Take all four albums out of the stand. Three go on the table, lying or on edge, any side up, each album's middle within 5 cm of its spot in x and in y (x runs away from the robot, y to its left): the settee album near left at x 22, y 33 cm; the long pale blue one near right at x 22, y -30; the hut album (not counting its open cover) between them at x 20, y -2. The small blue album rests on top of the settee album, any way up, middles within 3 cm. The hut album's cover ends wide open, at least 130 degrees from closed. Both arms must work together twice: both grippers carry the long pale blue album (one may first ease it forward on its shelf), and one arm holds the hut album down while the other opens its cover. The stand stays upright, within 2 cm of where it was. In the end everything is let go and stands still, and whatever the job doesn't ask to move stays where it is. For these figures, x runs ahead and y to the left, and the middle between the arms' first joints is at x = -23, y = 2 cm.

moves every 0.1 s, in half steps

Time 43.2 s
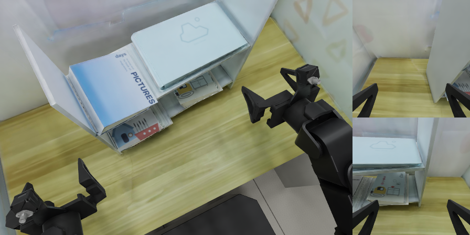C571 R547613313459535584590499544100e610626214 L441614263458535584589500545099e483626153

R495514502508496488500 L516510503499508515500
R492534503516490476500 L530518507500514529500
R488552501517486468500 L542540504494518532500
R496566500514488465500 L537550502492518532500
R493568497512490466460 L536544504492518532462
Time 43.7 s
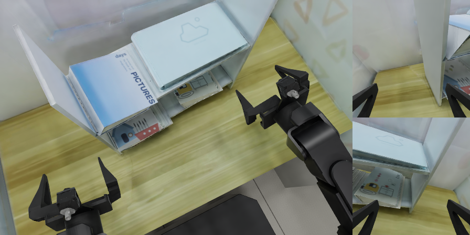C571 R545617314459527587583472548093e614625216 L449616265461522590591524533092e482625148

R493566497512488466460 L536542504493518534462
R492564498513488468460 L539542505494518532475
R496562500514490467474 L539546503492516532500
R494564499514490467490 L538544505494518532500
R492562498515488467500 L536544504494518532500
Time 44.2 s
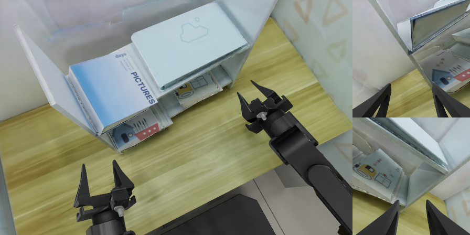C571 R541627314457523587566443548038e618623219 L460623268471512595583552518060e478624145

R495560502515488467500 L532544502493516534500
R496560503515490467500 L534544503493516534500
R495554506516490466500 L537544502494516532500
R491550509515488467500 L536544504494518532500
R491546509519488469500 L533542505493518534500
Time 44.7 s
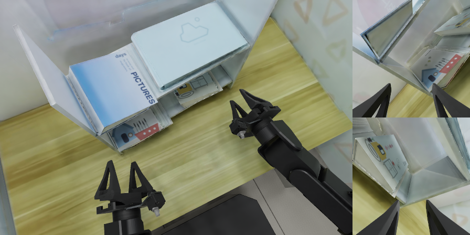C571 R539637314454521586545422543038e621622223 L470629270482507598567574506060e475623145

R494550508520490467500 L532538506495516535500
R493556506515490467500 L532536508497516534500
R494554508515490467500 L532532513497518534500
R496548514520490467500 L528532511496518536500
R494548513520488467500 L526532510496516536500
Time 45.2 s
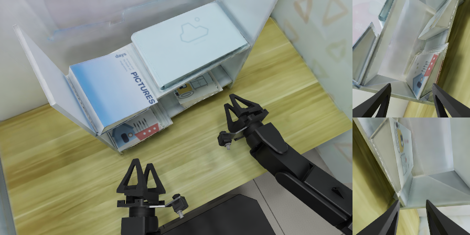C571 R536646315451517586518406529038e620620229 L481637271496507600541591496060e471622148

R492552516518490466500 L531532510496516536500
R491552520518490466500 L532532511497518534500
R486544535513492473500 L530530512499518535500
R483536545509494480500 L524530511499516535500
R490520535505498489500 L512522508497510521500
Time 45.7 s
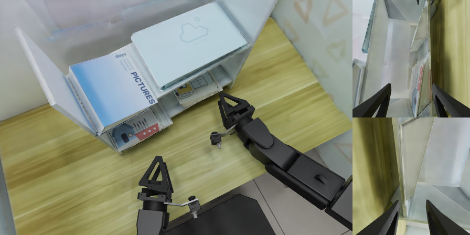C571 R532655320447516583493401514038e616619238 L491644273510508599510599491060e467621153

R497514516 L510518507497508521500
R495512497 L513518506500510524500
R496514494 L514518509499510522500
R494512495 L502514505499506515500
R494506495 L500510504498504513500
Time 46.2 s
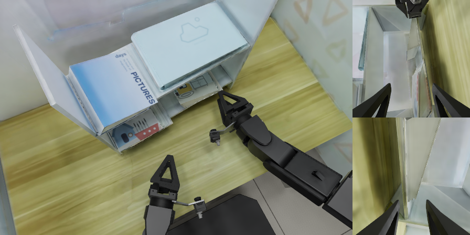C571 R532656322448517584491401514038e614619240 L496648274517512598493599489060e465621156

R496504498 L498510504499504515500
L502510505500506513500
L499510506500506513500
L499510506500504513500
L500510504500504513500
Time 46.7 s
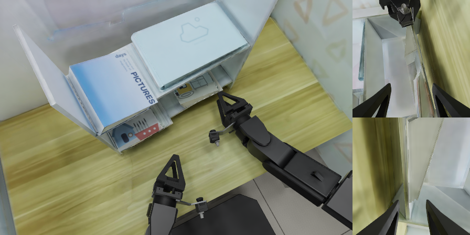C571 R532657322448517584491401514038e614619240 L499650275521514597483598490060e464621159

L498508504500504509500
L492504503
L488500503
L488500503
L488500503
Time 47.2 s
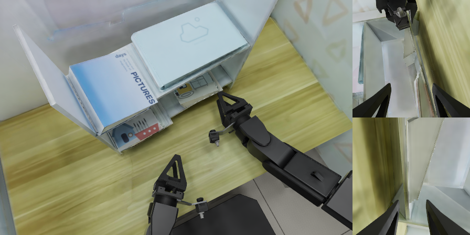C571 R532657322448517584491401514038e614619240 L500651275522514597481598490060e464621159

L492500503
L495500502
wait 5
R495498511
R487498523
R485498528502498501500
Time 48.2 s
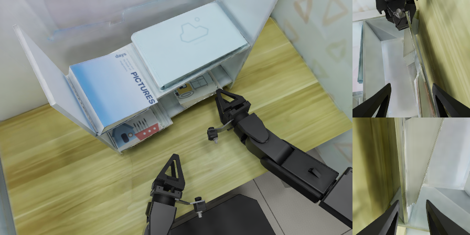C571 R530656325447516583491401514038e612619242 L499651275521514597480597490060e463620160

R486500524
R498508513499500497462
R502508501496500498462
R501502498498500499476
R501498498500500500483
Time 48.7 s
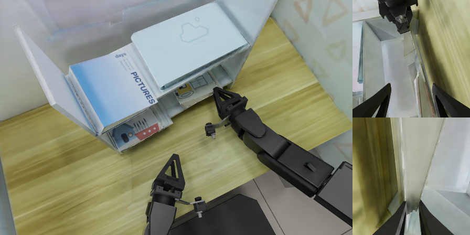C571 R529657327447517583490401514017e611618244 L499651275521514597480597490060e463620160

R501498498500500500484
R501496498502500501484
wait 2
R509500485
R518502471
R526500459
R534502456
R535500459
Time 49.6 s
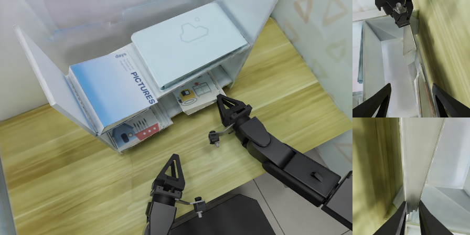C571 R532657321447517583491401514017e615619239 L499651275521514597480597490060e463620160

R535500459
R532498460
R531498462
R521498474501498498529
R512498488501498498529
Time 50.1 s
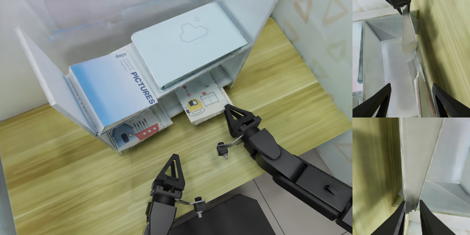C571 R536657313447517583491401515030e621619234 L499651275521514597480597490060e463620160

R508496497501500498525
R509498500501500498505
R509498500
R510500498
R510500498
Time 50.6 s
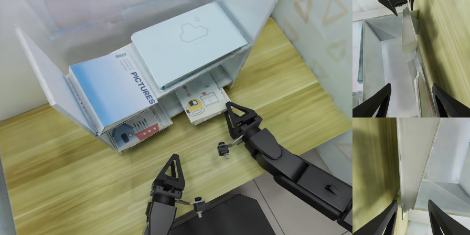C571 R537657313447517583491401514044e622618234 L499651275521514597480597490060e463620160

R526494488
R545486479
R564474490500500500470 L521504512
R570462511500502500470 L539508525
R563450525504504502482 L554508532
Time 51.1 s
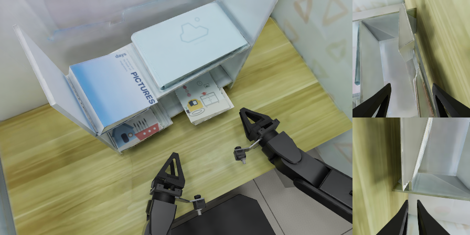C571 R547655310446519582489402515013e632615231 L498652276520515597478597489060e463620161

R558448527 L578504541
R558456523 L585504545502500496500
R561458525 L585508545
R560458528 L582508546
R551462524 L570508544
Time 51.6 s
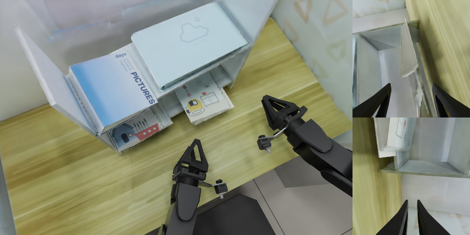C571 R561644316446517583490402514013e643607232 L514655287520515597478597490060e473624173

R540470519 L560504542
R533476515 L553502534
R525480512 L544500523
R515488509 L534498522
R508494506 L526496524
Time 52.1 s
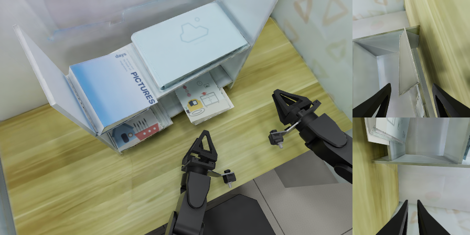C571 R566640318446517583490401514013e647603233 L519656292520515597478597489060e478624179

R506496505 L524494525
R506496505 L526492524
R506496505 L526492521
R506496505 L526492521
R505496504 L526492521
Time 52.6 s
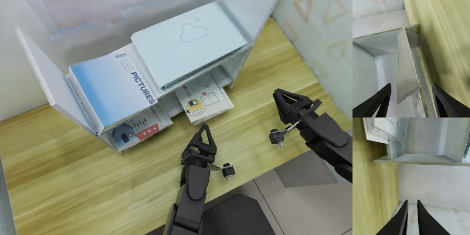C571 R567640318447517583490401514013e648603232 L519657297519515597477597489060e479624184

L525492516
L524490511
L523490507
L524490505
L524490505
L524490505
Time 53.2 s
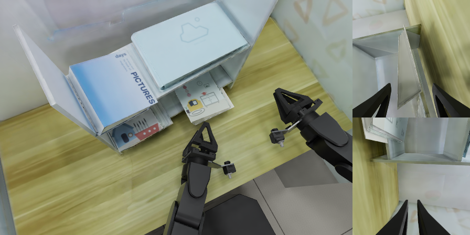C571 R567640318447517583490401514013e648603232 L520656298520515597478597490060e479624185

L520492505
L511498501
hold
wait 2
L491500514501502498500
L479500530501506498500
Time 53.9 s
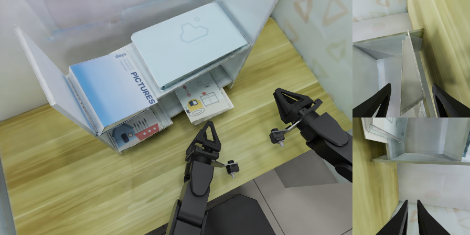C571 R567640318447517583491401514013e648603232 L522656299522514597480597490060e481624186

L466498548
L465494554
L481498535
L483502527
L478502527
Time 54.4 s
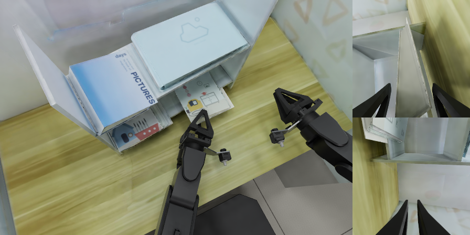C571 R567640318447517583491401514013e648603232 L518656308525514596479597491060e479620195

L477498525
L485492517501496498460
L495496506501498498460e492496507
L496498503501498498460e493496506
L492498503499500502462
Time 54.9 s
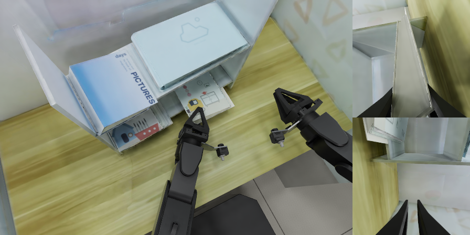C571 R567640318447517583491401514013e648603232 L516656310523514596480598491038e478619198

L490498502499500502462
L492494503502500501462
L493496501
L493498501
L497484496
L499474493
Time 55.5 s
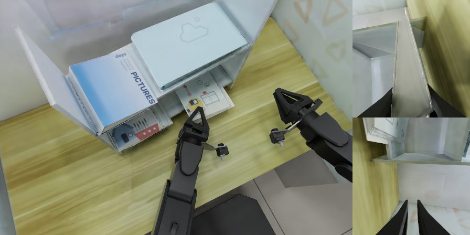C571 R567640318447517583491401514013e648603232 L516655311523515596479597489038e478619198

L502464487
L507456486
L516464490506502496490
L516472494506502496490
L511486496
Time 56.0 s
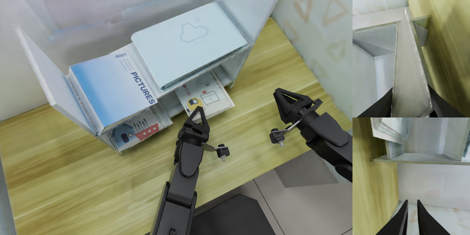C571 R567640318447517583491401514013e648603232 L516652309523516596479597489038e476620195

L509486495
L509486495
L508486497
L505490498
L503496499
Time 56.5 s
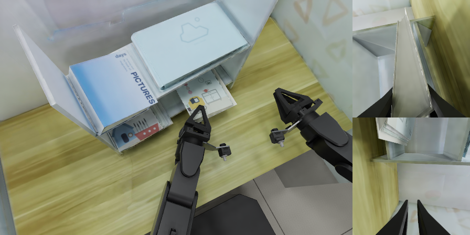C571 R567640318447517583491401514013e648603232 L517650309523514596479597491038e476620194

hold
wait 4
L508500473500498500490
L517500446500496500490
L528504427500496500490
L531502426
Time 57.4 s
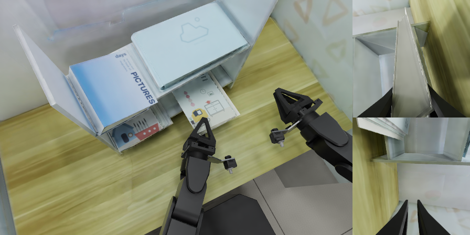C571 R567640318447517583491401514013e648603232 L520651299520515597481597489038e477623186

L530490432502498501490
L527488433502496501490
L527488433
L528490431502498501490
L519494451
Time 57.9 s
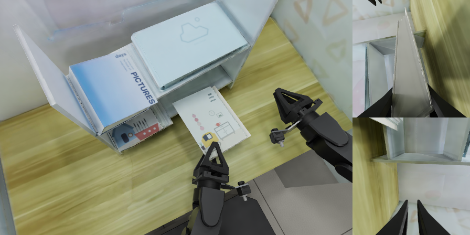C571 R567640318447517583491401514013e648603232 L525650282516514598481598489038e478625171

L514498447500496500490
L508500440501492503490
L507494428502490501490
L512502446
L492504452498492499490e493496459
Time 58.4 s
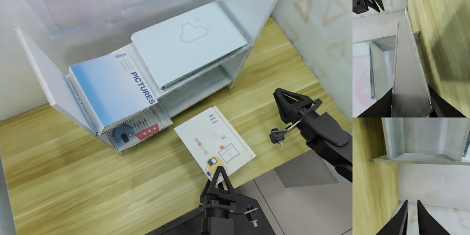C571 R567640318447517583491401514013e648603232 L527651268510515598483598486038e480626158

L465498452499484497490
L452498442499482497490
L469506454497486496490
L463508461497486496490
L450502461498480495490
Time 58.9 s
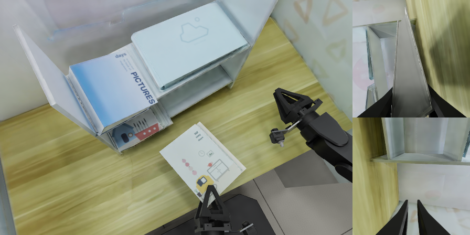C571 R567640318447517583491401514013e648603232 L519651256497516599489598483038e479624146

L434500453497476496490
L454504463496484498490
L458506462496486498490
L445502461497480496490
L428502455497476496490
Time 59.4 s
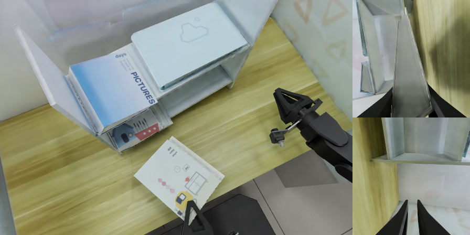C571 R567640318447517583491401514013e648603232 L507652247481519596496598480038e478621136

L450506465496484498490
L453508469496484498490
L441502470497480496490
L421500465496476498490
L443504471497484501490
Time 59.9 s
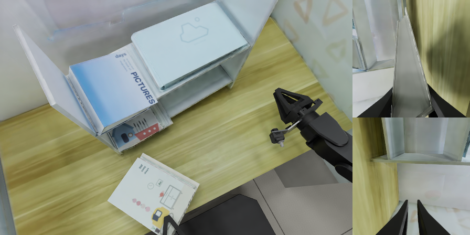C571 R567640318447517583491401514013e648603232 L493653238466523591503597477038e477618128

L443504484498484499490
L434504491497482496490
L414502490496478498490
L437502492497486501490
L440502500497488501490
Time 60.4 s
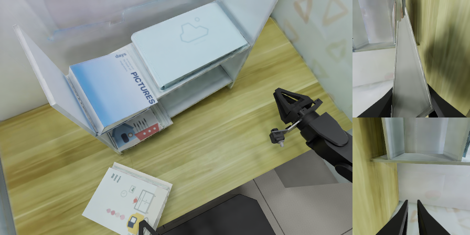C571 R567640318447517583491401514013e648603232 L480653236455525586509597476038e475616126

L433504506496484498490
L413504510497482501490
L432498512498488504490
L429500515498488504490
L422506514496484500490
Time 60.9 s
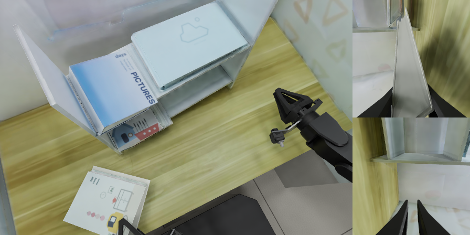C571 R567640318447517583491401514013e648603232 L468654237448530580517595475038e473616127

L408506516495482502490
L427504514498486504490
L429506511496488503490
L422514510494484499490
L416508514495484502490
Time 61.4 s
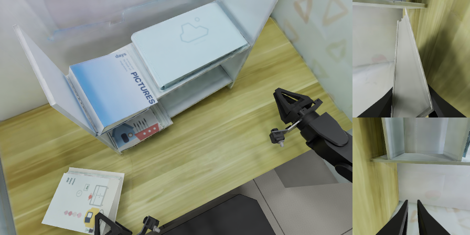C571 R567640318447517583491401514013e648603232 L452655240439533572523594476038e470617132

L429514511496488503490
L446528508496492503490
L462548500495494502490
L475556497495494502490
L486540498495496502526
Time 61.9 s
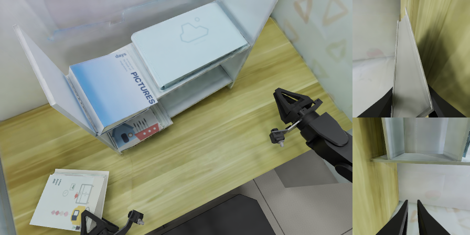C571 R567640318447517583491401514013e648603232 L443661241435533568523594476039e469617135

L495524502496498500526
L498508508499500502524
L499508506499498502505
L497510505
L499512506
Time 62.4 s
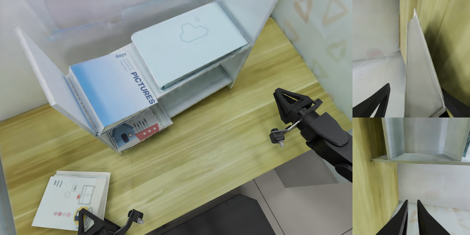C571 R567640318447517583491401514013e648603232 L443661242435532568522595477063e469618136

L497512501
L493520501490496493500
L492530507484492483500
L508518506488492483500
L524504500496496489500
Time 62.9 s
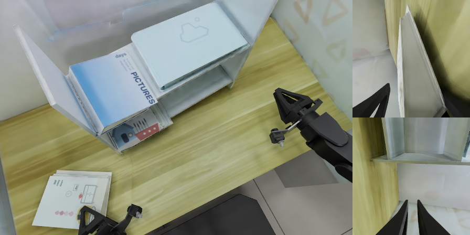C571 R567640318447517583491401514013e648603232 L442667242435544562530590468063e470619139

L538500489499498493500
L541496488
L544500486
L532500489
L530498492
